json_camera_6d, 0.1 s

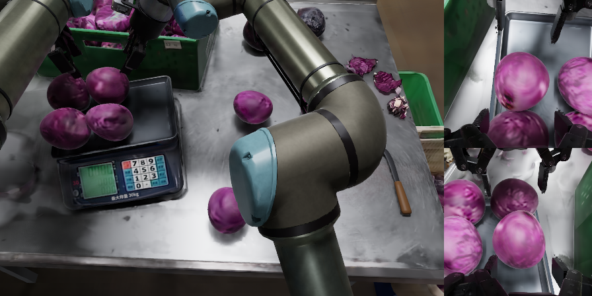R -245 -222 884, -55 51 66, -9 -82 56, 69. L -362 -207 864, 20 51 84, 26 80 -54, 81. Camera 859, -3 -56 -83
{"right": {"position": [-0.245, -0.222, 0.884], "rotation": [-0.828, -0.251, -0.501, -0.090, -0.823, 0.561], "gripper": 0.069}, "left": {"position": [-0.362, -0.207, 0.864], "rotation": [0.945, -0.325, -0.023, 0.261, 0.797, -0.545], "gripper": 0.081}}

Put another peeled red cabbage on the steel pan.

{"right": {"position": [-0.230, -0.227, 0.884], "rotation": [-0.828, -0.251, -0.501, -0.088, -0.825, 0.559], "gripper": 0.070}, "left": {"position": [-0.362, -0.207, 0.864], "rotation": [0.945, -0.327, -0.023, 0.263, 0.797, -0.544], "gripper": 0.080}}
